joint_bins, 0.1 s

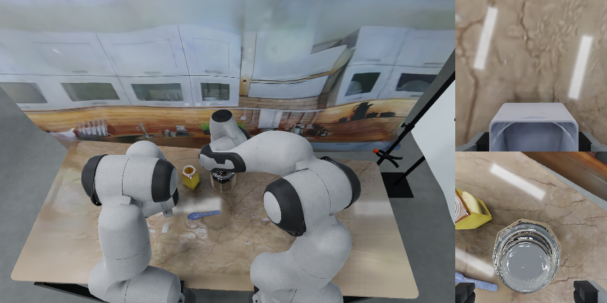R joints -25 13 48 -129 -14 136 48, 496 -14 217, 0 0 -100, 49 -87 0, 78. L joints -11 23 8 -152 -27 173 -37, 395 239 28, -1 0 -100, 97 24 -1, 53. Camera -117 -39 1191, 56 0 -83, 0 -100 0

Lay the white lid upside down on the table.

128 128 128 128 128 128 128 255 129 128 127 128 128 128 128 156
